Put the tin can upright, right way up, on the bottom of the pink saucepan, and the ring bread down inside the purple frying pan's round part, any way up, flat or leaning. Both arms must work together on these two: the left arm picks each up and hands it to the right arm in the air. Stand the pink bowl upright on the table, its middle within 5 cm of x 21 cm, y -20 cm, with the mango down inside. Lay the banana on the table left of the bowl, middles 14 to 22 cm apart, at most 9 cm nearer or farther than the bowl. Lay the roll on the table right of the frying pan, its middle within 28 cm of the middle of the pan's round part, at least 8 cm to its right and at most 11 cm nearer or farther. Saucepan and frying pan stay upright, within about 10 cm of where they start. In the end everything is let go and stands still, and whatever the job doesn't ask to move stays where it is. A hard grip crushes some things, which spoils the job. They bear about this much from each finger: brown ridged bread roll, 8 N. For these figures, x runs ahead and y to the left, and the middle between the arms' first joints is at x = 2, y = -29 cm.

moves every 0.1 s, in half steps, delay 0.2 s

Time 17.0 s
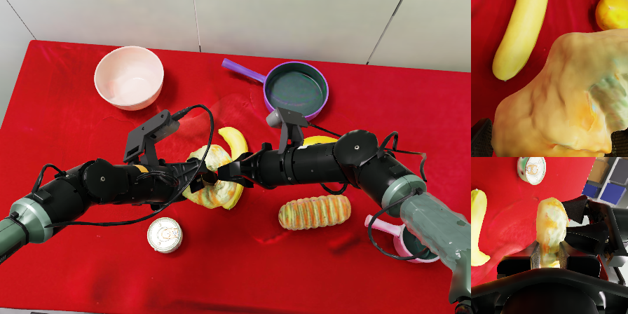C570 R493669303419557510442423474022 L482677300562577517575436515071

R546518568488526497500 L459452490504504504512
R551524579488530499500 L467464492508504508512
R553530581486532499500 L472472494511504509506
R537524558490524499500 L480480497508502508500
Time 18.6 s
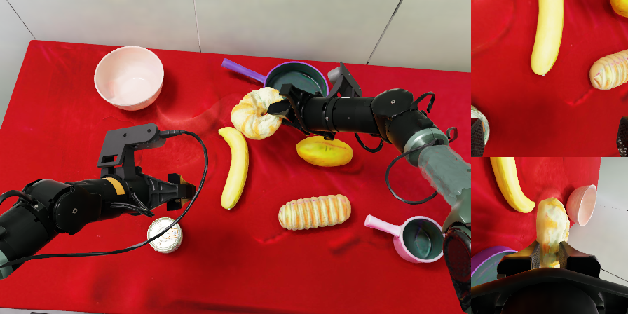C570 R516678338429561535441421517022 L471671295550583525586451490083

R544524562496522502500 L492502502521510509500
R546526568496522502500 L492502502523512511500
R552528577496526502500 L492504500525514513500
R546524562496522502500 L494502502521510509500
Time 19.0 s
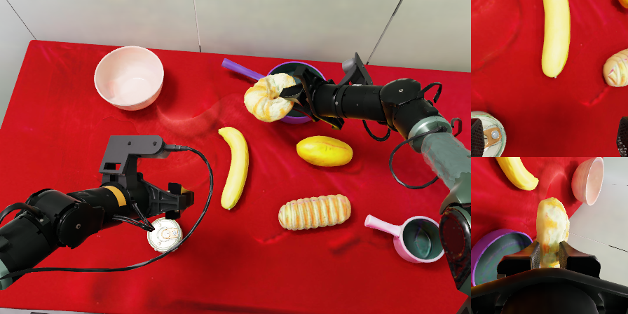C570 R523681348432561541445421526022 L470673295547583529588458479083

R545524560496522502500 L494502502523512509500
R548526565498522502500 L492504502527516511500
R546526564498520502500 L492504500527516511500
R535520544498514500500 L492506498529522512500
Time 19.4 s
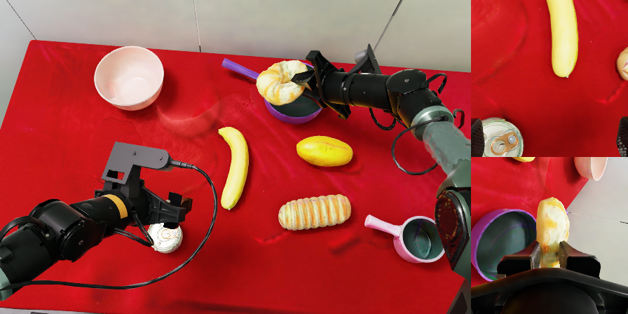C570 R529683358436560547450420533022 L468675294543584534589467468083

R521514523498508500500 L492508498533526512500
R511510511 L492510496535530514500
R506508508 L492512494537534514500
R506510508 L492512492537536514500
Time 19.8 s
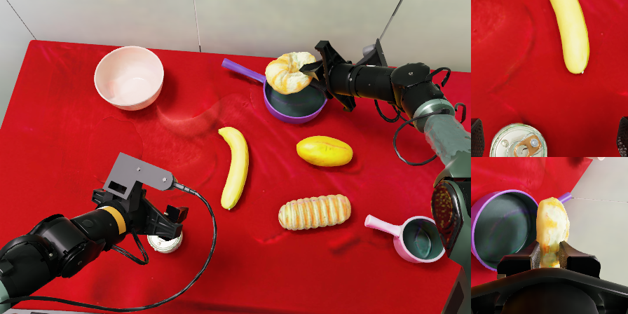C570 R533685363438560551453420537022 L466678293541582539586479454083

R506510508 L492514492537536512500
R506508506 L491516490535540512500
R506504504 L491516490533540510500
R504500504 L489520489529542510500
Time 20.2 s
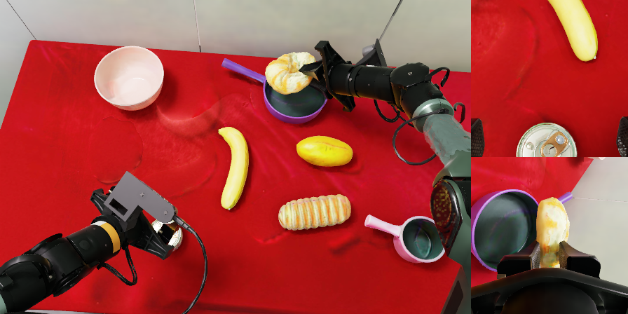C570 R533686364438560550453420537022 L464682291542579545577495436083

L489522485524542507500
L491530478514542503500
L491536474506542502500
L499526478500530500500
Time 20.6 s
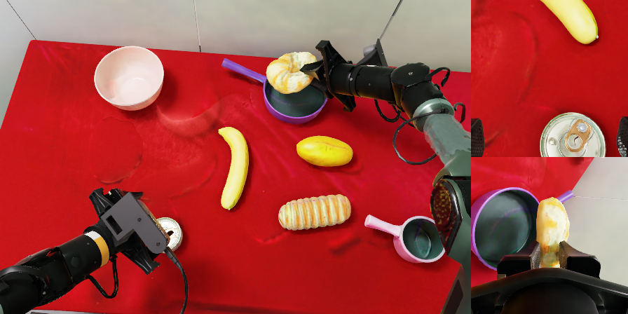C570 R534686364439560551453420538022 L461687289546575547560512421083

L499522476494526496500
L497522478490522495500
L495524476488520495500
L499522476490518497500
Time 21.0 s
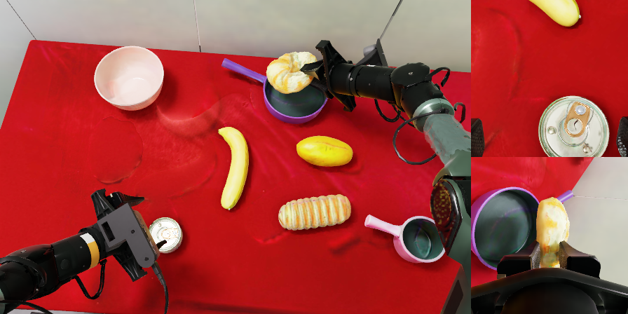C570 R534686364439560551453420538022 L459691287553575540547514413083

L501518478490514495500
L499516480488514493500
L499516480488516493500
L501514480486516493500
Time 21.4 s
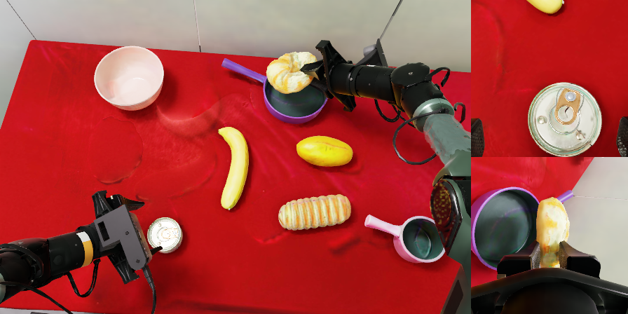C570 R534686364439560551453420538022 L457694285556576532540508409083

L501510486487514491500
L503504490492508492500
L506500492494506494500
L506496496498504496500
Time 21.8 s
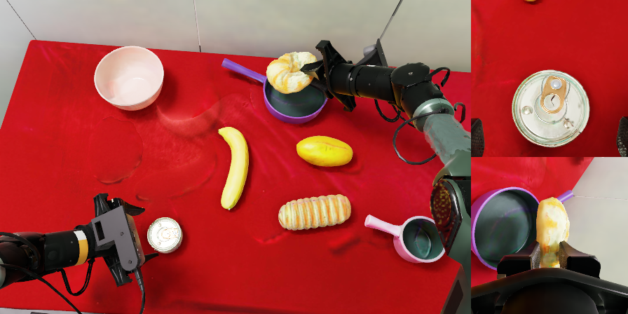C570 R534686364439560551453420538022 L456697283560577523534501406083

L506496496
L506496496
L506496496
L504498498
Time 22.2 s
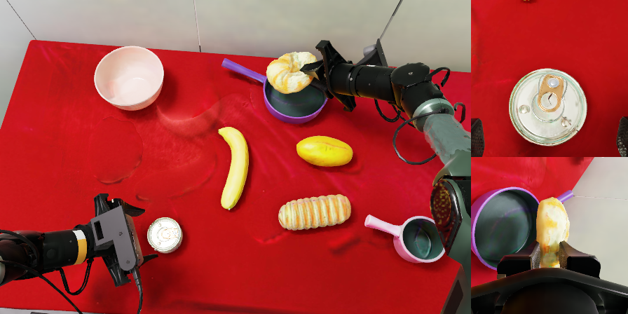C570 R534686364439560551453420538022 L456697283561577521532501405083

hold
hold
hold
hold
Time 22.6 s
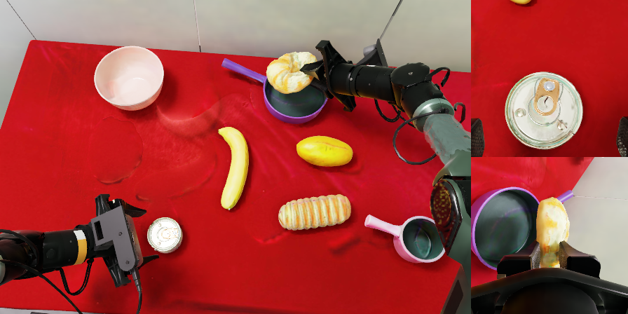C570 R534686364439560551453420538022 L457697282562576520532499405083

R500514500 L502518502498498498500
R502526500 L504534504496496494500
R504544500500502500500 L506554508
R504556500 L506566508502498500500
R506560498496502500500 L506562506504498504500
